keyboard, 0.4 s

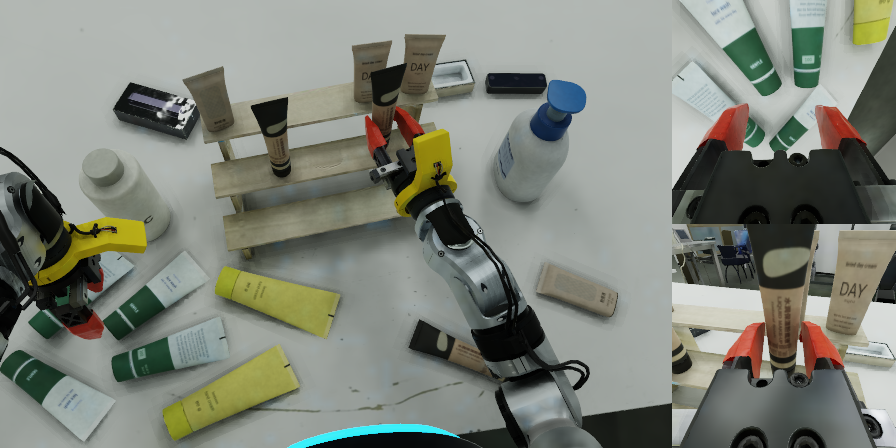R 54 490 354, -39 2 92, 92 0 39, 28. L -261 548 150, 7 97 -24, 30 -25 -92, 56. Camera 639, 0 91 41, 100 0 0

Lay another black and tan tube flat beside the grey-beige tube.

R> d38 f4 s35 q8 l15 x11 L> x1
